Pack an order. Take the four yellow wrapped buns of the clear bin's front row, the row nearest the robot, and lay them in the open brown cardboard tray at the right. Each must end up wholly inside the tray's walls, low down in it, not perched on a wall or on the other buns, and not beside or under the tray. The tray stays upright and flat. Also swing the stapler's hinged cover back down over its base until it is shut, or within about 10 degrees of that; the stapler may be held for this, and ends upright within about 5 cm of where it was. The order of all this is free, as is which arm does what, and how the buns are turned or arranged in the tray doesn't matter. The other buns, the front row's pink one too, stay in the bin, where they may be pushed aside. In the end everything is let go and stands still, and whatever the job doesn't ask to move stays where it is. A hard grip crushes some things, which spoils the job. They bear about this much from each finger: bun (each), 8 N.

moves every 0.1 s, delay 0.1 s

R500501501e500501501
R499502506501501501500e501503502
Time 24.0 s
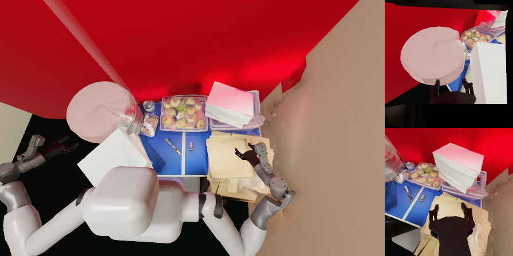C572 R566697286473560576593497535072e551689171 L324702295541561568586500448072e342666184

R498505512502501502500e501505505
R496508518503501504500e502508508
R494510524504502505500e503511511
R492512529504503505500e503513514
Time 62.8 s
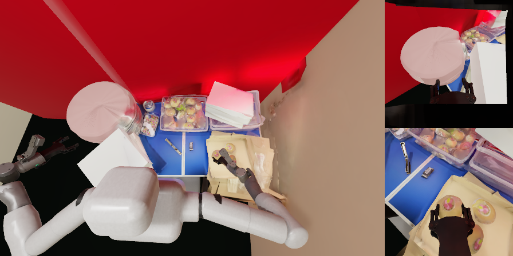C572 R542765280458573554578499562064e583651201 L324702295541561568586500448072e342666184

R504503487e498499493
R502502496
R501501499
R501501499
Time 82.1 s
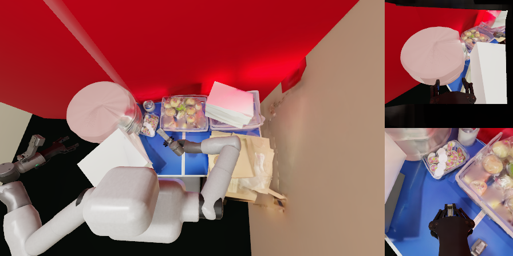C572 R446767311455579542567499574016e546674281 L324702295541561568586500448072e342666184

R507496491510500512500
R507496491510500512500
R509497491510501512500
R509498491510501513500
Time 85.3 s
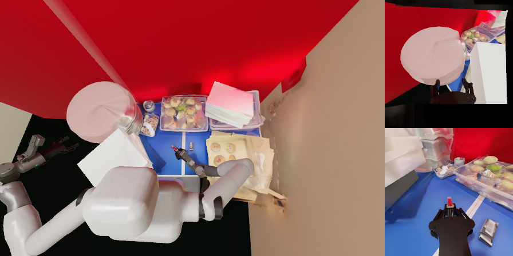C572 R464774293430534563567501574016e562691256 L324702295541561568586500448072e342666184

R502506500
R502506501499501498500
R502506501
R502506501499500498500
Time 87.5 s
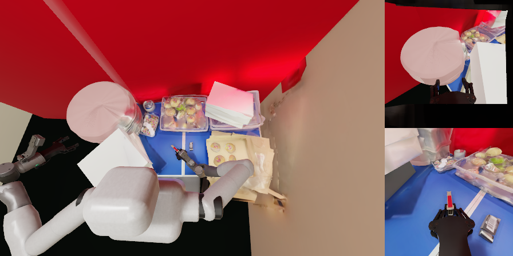C572 R465779293433540562568500574016e562692255 L324702295541561568586500448072e342666184

R500500501500500500519
R498498500500499501513
R498498500
hold
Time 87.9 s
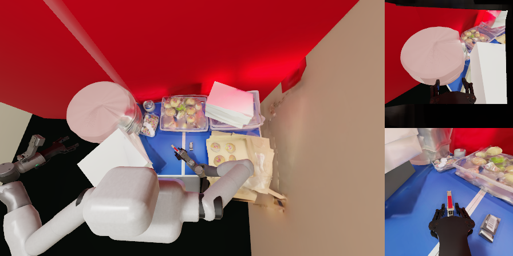C572 R465779293433541562568500574033e563691255 L324702295541561568586500448072e342666184

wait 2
R500483500500500500506
R500467500500500500506
R501456500
R501453500
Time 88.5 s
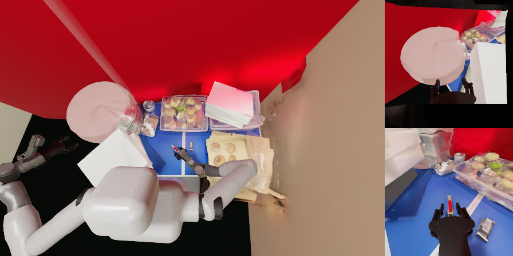C572 R465770293432541561567500574038e566687255 L324702295541561568586500448072e342666184

R500471501
R500490501
hold
hold
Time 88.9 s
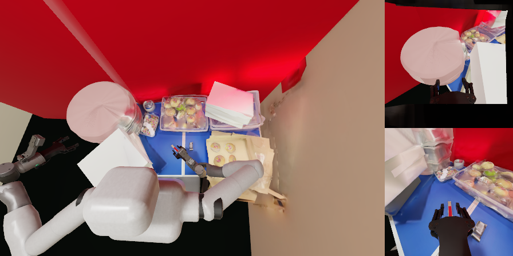C572 R465761293432540562567500574039e570681253 L324702295541561568586500448072e342666184

hold
hold
hold
hold
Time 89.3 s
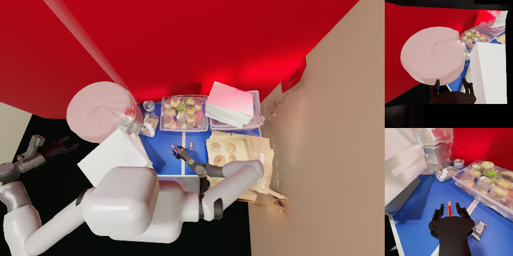C572 R465761293432540562567500574039e570681253 L324702295541561568586500448072e342666184

hold
hold
hold
hold
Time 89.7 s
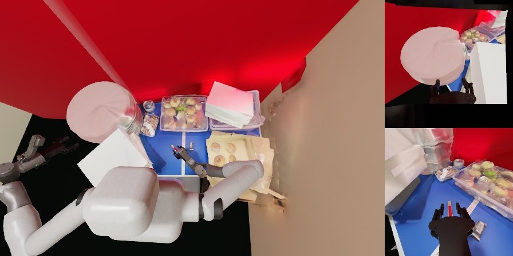C572 R465761293432540562567500574039e570681253 L324702295541561568586500448072e342666184

hold
hold
hold
hold
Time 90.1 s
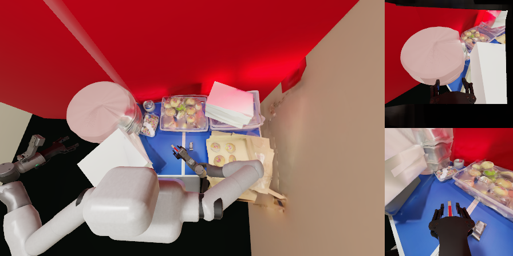C572 R465761293432540562567500574039e570681253 L324702295541561568586500448072e342666184

done
